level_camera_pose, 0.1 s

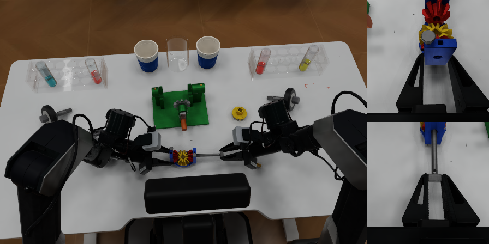R 107 773 311, -83 56 -1, -3 -1 100, 16. L -50 791 308, 86 50 2, 2 1 -100, 28. Camera 819, -1 88 47, 100 1 0
R527693328417556499497499600016 L487698327586550502502501400028

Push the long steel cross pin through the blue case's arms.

R525693327417556498497499600000 L487698327586550502502501400000
